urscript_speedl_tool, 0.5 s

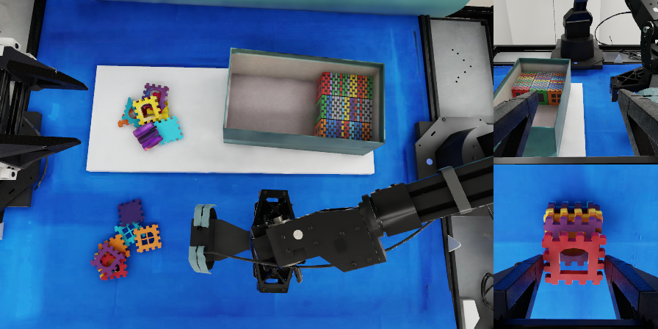R 72 590 -16, 2 100 0, 3 0 100, 47. L -178 358 129, 100 -2 -1, -2 -2 -100, 61. Camera 655, 6 98 20, 100 -6 0

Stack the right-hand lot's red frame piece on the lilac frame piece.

speedl(in_tool([-0.003, 0.000, 0.006, 0.00, -0.01, 0.00]), a=5) # right
rq_move(106) # right
speedl(in_tool([0.000, 0.000, 0.000, 0.00, 0.00, 0.00]), a=5) # left
rq_move(3) # left
